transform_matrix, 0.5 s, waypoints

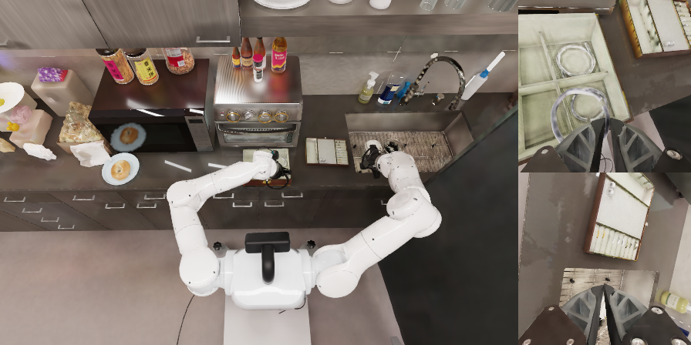R 519 -464 133, 58 12 -81, 79 17 59, 0. L 471 -82 99, 31 -38 -87, -29 -91 29, 4. Camera -128 20 1253, 47 0 -88, -1 -100 -1
right matrix: -0.206 0.790 0.577 0.519 0.978 0.166 0.123 -0.464 0.001 0.590 -0.807 0.133; gripper: 0.000
left matrix: 0.905 -0.291 0.311 0.471 -0.164 -0.912 -0.376 -0.082 0.393 0.289 -0.873 0.099; gripper: 0.004

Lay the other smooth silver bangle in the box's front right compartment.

right matrix: -0.207 0.791 0.577 0.519 0.978 0.167 0.122 -0.464 0.000 0.589 -0.808 0.134
left matrix: 0.901 -0.314 0.300 0.484 -0.184 -0.902 -0.391 -0.107 0.393 0.297 -0.870 0.042; gripper: 0.000
